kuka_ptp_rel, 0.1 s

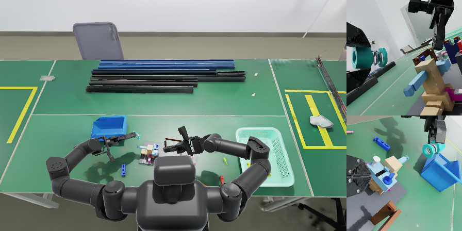R joints 112 -131 -86 -111 -102 23 -3, 381 53 129, 13 79 -60, 65 -52 -55, 3. L joints 120 106 90 -84 -63 -23 50, 454 258 188, 45 -88 -17, 29 32 -90, 37. Camera -161 -12 1384, 54 1 -84, 1 -100 -1

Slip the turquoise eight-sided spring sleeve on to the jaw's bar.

R: PTP_REL {A1 0.00, A2 0.06, A3 0.00, A4 -0.09, A5 0.00, A6 0.00, A7 -0.03}
R: GRIP(2.4)
L: PTP_REL {A1 2.43, A2 1.47, A3 -1.12, A4 3.32, A5 3.56, A6 -1.01, A7 3.04}
L: GRIP(0.0)
